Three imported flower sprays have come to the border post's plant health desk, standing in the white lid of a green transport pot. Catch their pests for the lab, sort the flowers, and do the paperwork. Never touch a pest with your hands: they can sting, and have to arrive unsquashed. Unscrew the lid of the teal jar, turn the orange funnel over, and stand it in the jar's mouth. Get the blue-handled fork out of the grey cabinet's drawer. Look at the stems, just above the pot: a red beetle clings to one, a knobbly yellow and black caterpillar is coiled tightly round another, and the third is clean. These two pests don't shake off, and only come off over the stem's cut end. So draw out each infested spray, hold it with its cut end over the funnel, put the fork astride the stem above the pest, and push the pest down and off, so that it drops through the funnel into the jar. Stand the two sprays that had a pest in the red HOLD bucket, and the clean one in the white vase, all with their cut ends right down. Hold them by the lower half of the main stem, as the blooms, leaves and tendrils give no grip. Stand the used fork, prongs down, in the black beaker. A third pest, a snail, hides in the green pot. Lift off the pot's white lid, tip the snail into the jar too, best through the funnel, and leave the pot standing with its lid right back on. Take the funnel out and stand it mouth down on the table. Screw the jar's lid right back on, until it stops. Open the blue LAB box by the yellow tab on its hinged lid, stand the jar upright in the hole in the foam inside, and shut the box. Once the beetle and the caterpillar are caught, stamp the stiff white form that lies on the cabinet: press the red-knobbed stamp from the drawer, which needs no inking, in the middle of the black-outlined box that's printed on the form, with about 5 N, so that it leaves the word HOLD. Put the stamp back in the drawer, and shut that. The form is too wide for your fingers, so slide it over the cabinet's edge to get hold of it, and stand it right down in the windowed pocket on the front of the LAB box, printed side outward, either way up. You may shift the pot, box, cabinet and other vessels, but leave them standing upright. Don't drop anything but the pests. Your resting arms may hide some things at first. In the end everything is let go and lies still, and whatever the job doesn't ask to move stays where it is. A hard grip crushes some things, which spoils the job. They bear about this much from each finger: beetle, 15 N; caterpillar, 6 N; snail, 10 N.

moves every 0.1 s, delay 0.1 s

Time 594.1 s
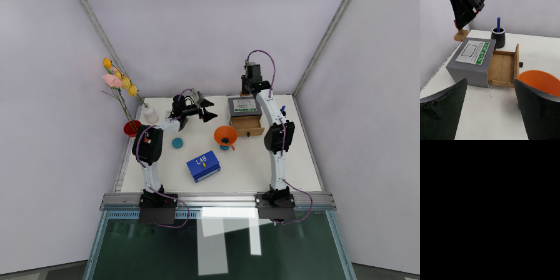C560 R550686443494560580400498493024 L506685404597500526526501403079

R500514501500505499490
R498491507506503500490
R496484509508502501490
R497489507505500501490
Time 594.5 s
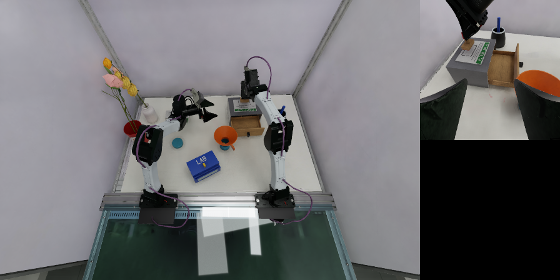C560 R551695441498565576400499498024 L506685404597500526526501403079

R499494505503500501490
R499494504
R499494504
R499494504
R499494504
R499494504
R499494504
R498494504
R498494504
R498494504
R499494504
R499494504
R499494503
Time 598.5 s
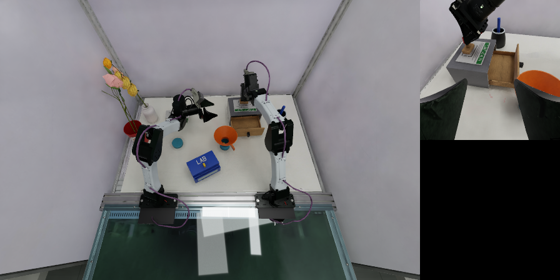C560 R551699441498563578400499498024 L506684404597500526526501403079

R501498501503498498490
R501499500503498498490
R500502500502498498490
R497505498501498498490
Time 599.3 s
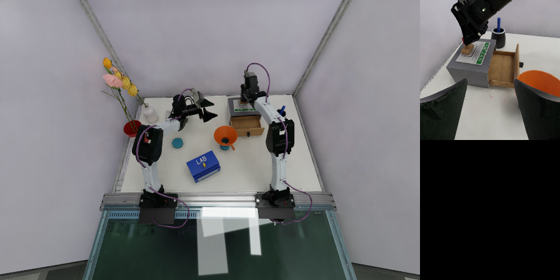C560 R551700442497559581400498498024 L506684404597500526526501403079

R495508498498497497490
R498513496496499498490
R501518495495500499490
R501518495495500499490
R501518495495500499490
R501518495494500499490
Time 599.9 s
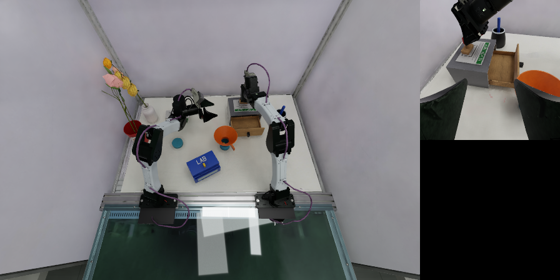C560 R551700442497559581400498498024 L506684404597500526526501403079

R501518495494500499490
R501518495494500499490
R501518495494500499490
R500518494494500499490
R500518495494500499490
R500518495494500499490
R501518495494500499490
R501518495494500499490
R501518495494500499490
R500518495494500499490
R501514493491500498490
R501510492488500497490
R502499492489500497490
R501488496492500498490
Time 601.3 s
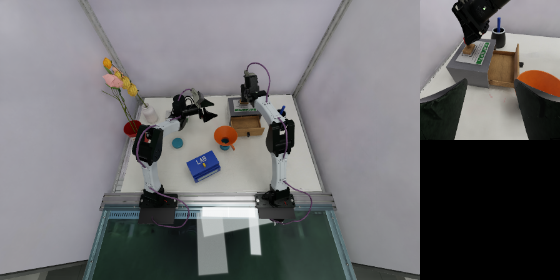C560 R552699440498562578400499498024 L506685404597500526526501403079

R495478491496497498490
R489470488498494499490
R489489475499493499490
R490504463499493499490
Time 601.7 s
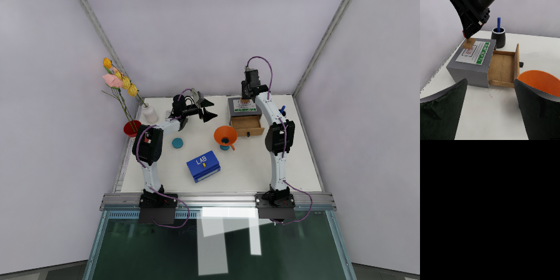C560 R552693439498565576400499498024 L506685404597500526526501403079

R497507447501493498490
R503495445505494499490
R511488451508496500490
R516494457508497500490
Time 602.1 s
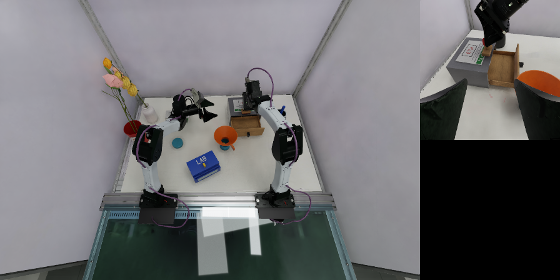C560 R553700420496570571400500495024 L506685404597500526526501403079

R513506473508497500490
R510517483507497500490
R504529503505497500490
R500538515504497499490
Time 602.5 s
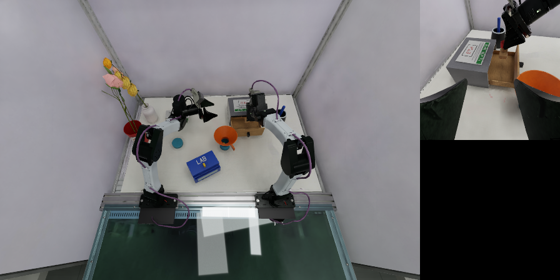C560 R557705406495569572400500493024 L506685404597500526526501403079

R497532520505497499490
R497532518504497499490
R499523512503497499490
R499511510503497499490
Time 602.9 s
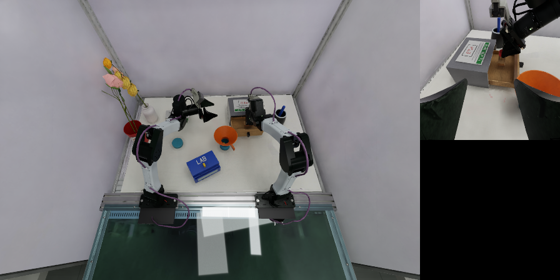C560 R556715408494568573400499493024 L506685404597500526526501403079

R499503510503497499490
R500503509503498499490
R501497509504500499490
R503490510507502500490
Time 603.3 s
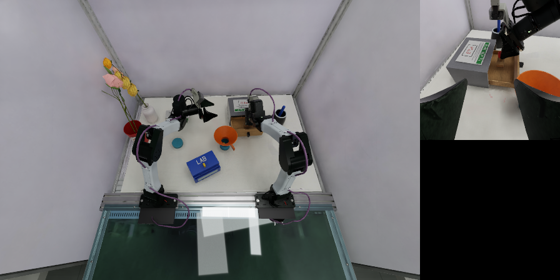C560 R556715409493567574400499492024 L506685404597500526526501403079

R503491508506502500490
R502493507505501500490
R503493506504501500490
R503493506504501500490
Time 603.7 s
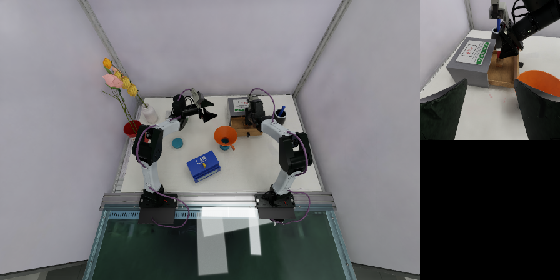C560 R556715410493565575400498492024 L506685404597500526526501403079

R503493506504501500490
R503493506504501500490
R503493505504501500490
R503494505504501500490
R503494505503501499490
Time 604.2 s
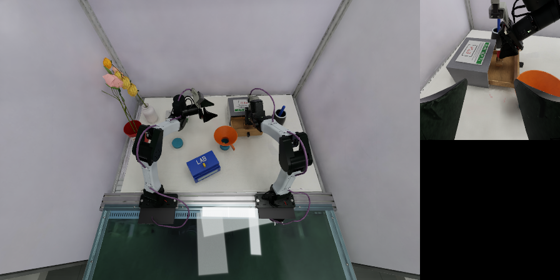C560 R556715410493565576400498492024 L506685404597500526526501403079

R503493505504501500490
R503492506504501500490
R503492505504501500490
R503492505503501500490
R507504508503502497490
R511515510503502494490
R511520510503502495490
R510525508502502495490
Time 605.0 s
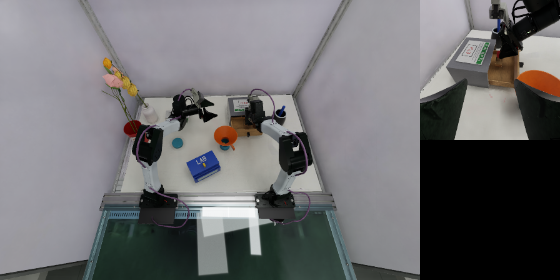C560 R556715410493564577400499493024 L506685404597500526526501403079

R508524507501501495490
R507518507502501496490
R506511508502500496490
R506507508502500496490
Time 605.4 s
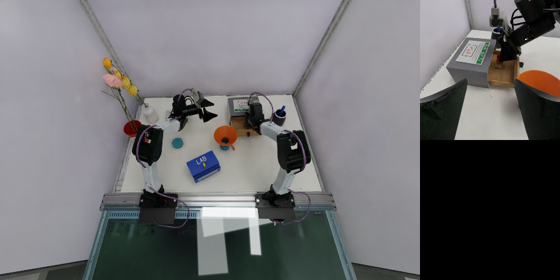C560 R557721410495564576400500493024 L506685404597500526526501403079

R506508507501500496519
R506508506501501496519
R506508506501501496516
R506509505500501496500
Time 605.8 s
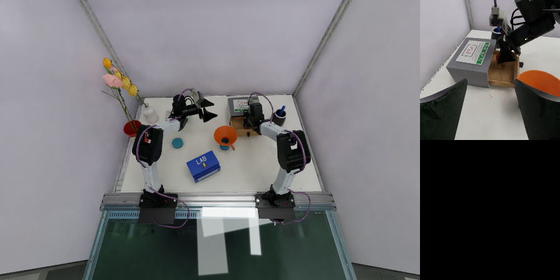C560 R557720411495563577400500493041 L506685404597500526526501403079

R506509504500501496500
R506510504500500496500
R506510504500500496500
R502491499500500498500
R498473494501500499500
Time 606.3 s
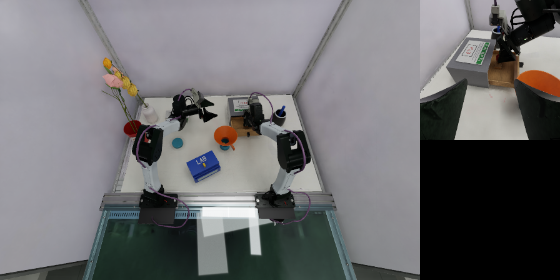C560 R557720411495562578400500494041 L506685404597500526526501403079

R496461489501497499500
R494447488503494499500
R496451472505495497490
R497465454505495493490
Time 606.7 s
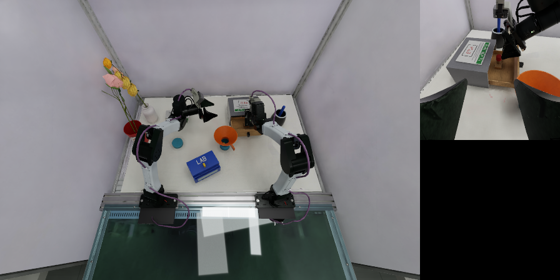C560 R558712407495563578400500493040 L506685404597500526526501403079

R495482443505497493478
R495494441505499494484
R499514452503503495479
R503530459502505496489
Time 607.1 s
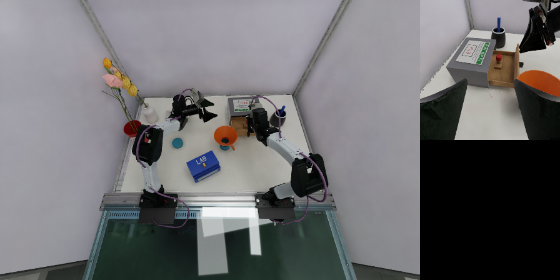C560 R555704390492557581401503488015 L506685404597500526526501403079

R505539468501507500493
R505539474502507502500
R501533491503505505500
R497530504504502507500
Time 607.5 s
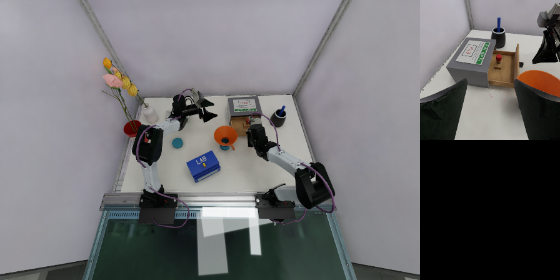C560 R556719376495562579401504491003 L506685404597500526526501403079

R494510526504501505500
R493496541503499502500
R493484551505499501500
R491474560510498502500
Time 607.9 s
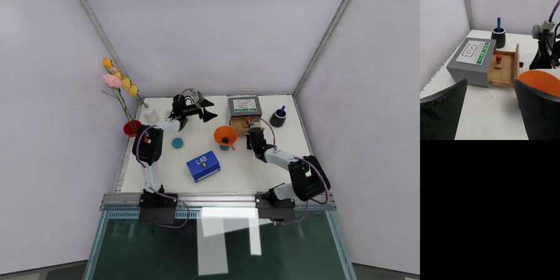C560 R555725379495562578400501493003 L506685404597500526526501403079

R492482554509498501500
R494490550506497500500
R495493547504497499500
R496495545502497498500
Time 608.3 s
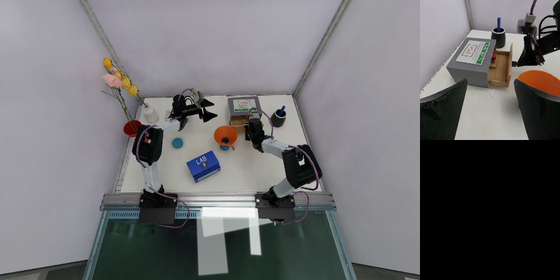C560 R554723392494560580400499493003 L506685404597500526526501403079

R496495545502498498500
R496496545502498498500
R497496538502498498500
R498496531502497499500
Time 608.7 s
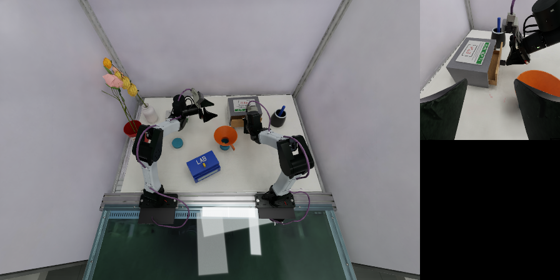C560 R553723404495560580400500494003 L506685404597500526526501403079

R498496525502497499500
R498496523502497498500
R498496523502498498500
R498497523502498498500
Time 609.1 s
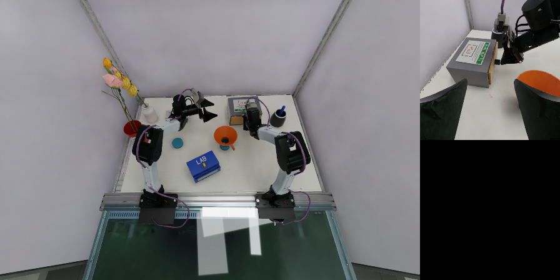C560 R553723408494560580400499493003 L506685404597500526526501403079

R498497523502498498500
R498497524502498499500
R498496521503498499500
R499494521504498499500
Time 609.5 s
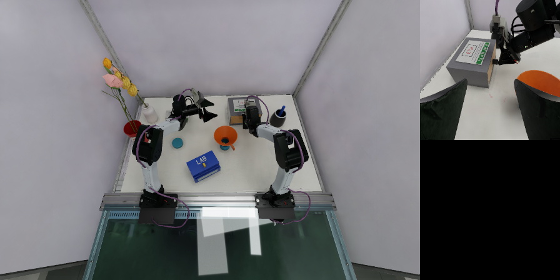C560 R553724410494562578400500493003 L506685404597500526526501403079

R499491521506498499500
R500490521506498499500
R500489518507500501500
R499489515508501502500
R500489515508502502500
R500489515508501502500
R499490515508501502500
R499489515508501502500
R499489515508501502500
R499489515508501502500
R499489515508501502500
R499489515508501502500
R499489515508501502500
R499489515508501502500
R499489514508501502500
R498489514508501502500
R499489514508501502500
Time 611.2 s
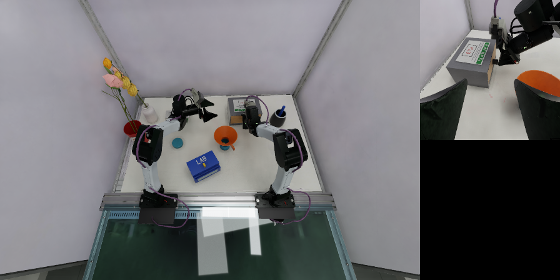C560 R553725410494563577400500492003 L506685404597500526526501403079

R499489514507501501500
R499489514507500501500
R499481507511501501500 L486508504495494500500
R499473500514502502500 L471516508491489501500
R501474487511502501500 L451525515484477503492
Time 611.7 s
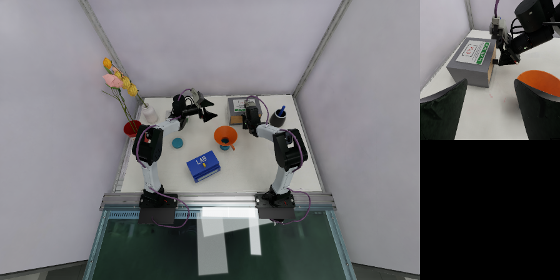C560 R553725410494561579400499492003 L505685405596501527527500404079

R503476475506502500500 L435530518479468505492
R493472476502499502500 L430524518477461507483
R480471480499495504500 L431513517477457509488
R464476494492493504508 L432502519479455511480
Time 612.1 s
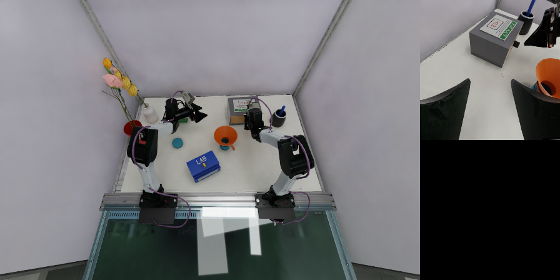C560 R553716407493553585400497494003 L487696412584514553555485418065

R453482504486491503508 L431500520479454512487
R441476514484495505519 L425511519477454515483
R434483512482500506513 L419518519475453517490
R427506500478503509513 L416519515476455519493
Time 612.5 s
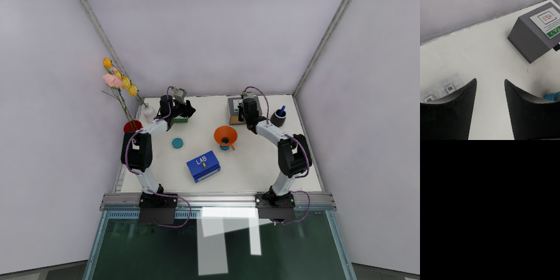C560 R539702414485551585401489489018 L468698419553536577585481451044

R422522493476504511505 L416520511477457519500
R427532490476503511500 L429529510479464518500
R433534491477502510500 L442542508481470516500
R453528493482503505500 L470546508486479511500
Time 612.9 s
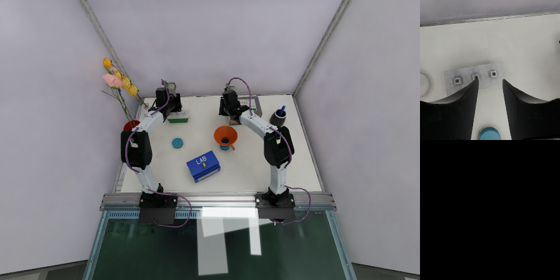C560 R513701418476559577404473490027 L447700426514555583599492489041

R468520495486505501500 L494541510493487507500
R484514492489504498500 L503521509499493503500
R495511491492503496500 L506502508503496501500
R503512489493502495500 L505488508506498500500
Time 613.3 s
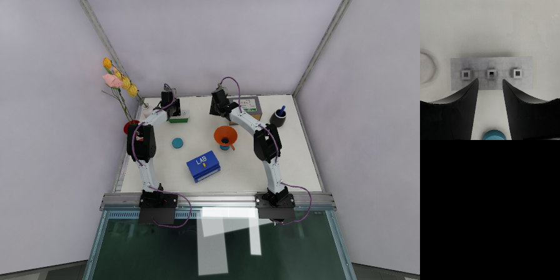C560 R501704420473563573406466495027 L442715427499566575600500502041

R504513489494501494500 L502485509506498500500
R506514485492500494500 L499486504504499500500
R509516480490499494500 L497487499502500501500
R508515481491499494500 L498487499
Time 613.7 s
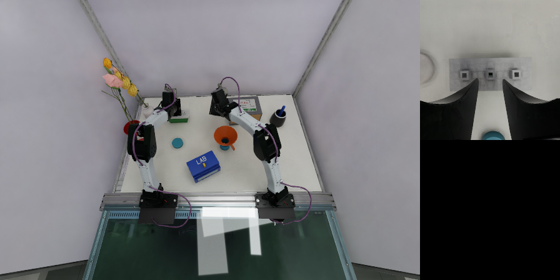C560 R501705419474564572406466496027 L442715428498565576600500503041

R508514482492499495500 L500488499
R506512483492499495500 L500487499
R506511484493499495500 L500487499
R505507485494499496500 L501487499
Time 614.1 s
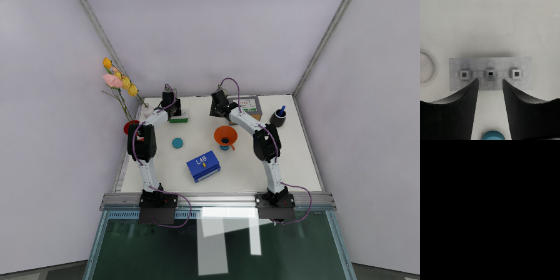C560 R502707418475566571405468497027 L442715427498566575600500503041

R505507486494499496500 L501487499
R505507486494499496500 L500487499
R505507486494499496500 L500487499
R505507486494499496500 L501487499
R505507486494499496500 L501487499
R504506487495499496500 L501487499
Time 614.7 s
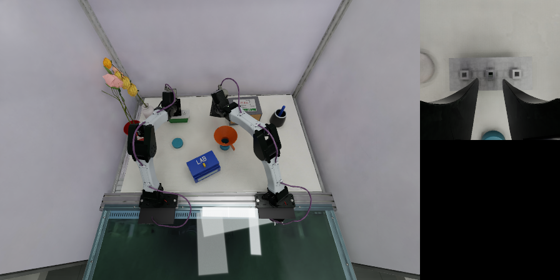C560 R502707418476567570405468498027 L442715427498566575600500503041

R503504489496499497500 L501487499
R502501492497499498500 L501487499
R501499494 L500487499
R500499495 L500487500
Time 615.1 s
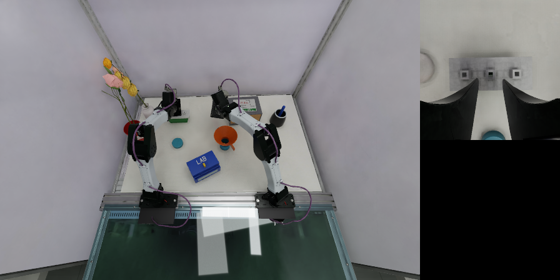C560 R503709416477570568405470499027 L442715427498566575600500502041

R499498495 L499488500
R499497496 L500491500
R499497496 L500493500
R499497496 L500493500
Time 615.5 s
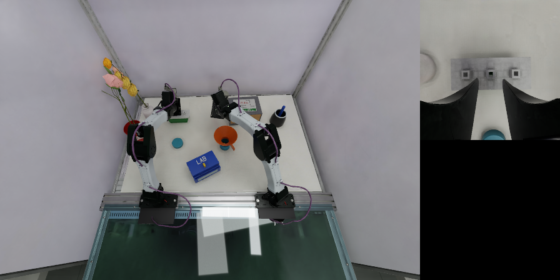C560 R504709416477571567404470499027 L442714427498565576600500502041

R499497496 L500493500
R499497496 L500493500
R499497496 L500493500
R499497496 L499494500
R499497496 L499495500
R499497497 L499495500
R498496497 L499497500
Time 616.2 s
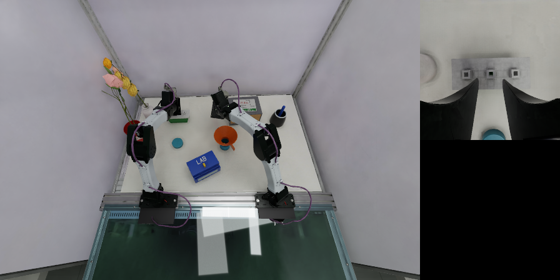C560 R504710415478571567404471499027 L442713427498565576600500502041

R498496498 L500498500
R498495498 L500498500
R498495499 L500498500
R498495499 L499498500
R498495499 L500498500
R498495499 L500498500
R498495499 L500498500
R498495499 L499498500
R498495499 L499498500
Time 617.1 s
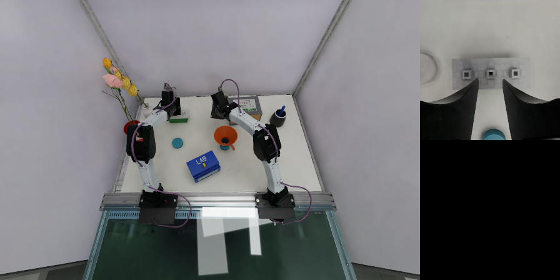C560 R504710415478572566404471499027 L442713427498564576600501502041

R499496500
R500497500
R500498501
hold
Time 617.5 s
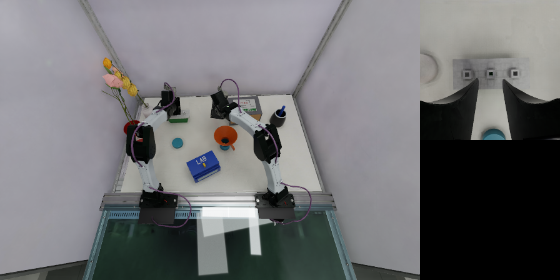C560 R503709414477571567404471498027 L442712427498564577600501502041

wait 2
L501508505
L502515510501500500500
L502519512
L501524514
L501529513
L501534512
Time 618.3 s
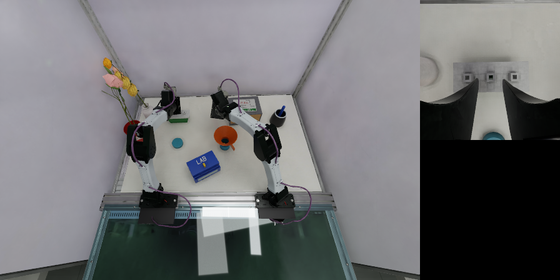C560 R503709414477571566404471498027 L442712429498562578600500502041

L502534511
L502532512
L502527510
L501523508
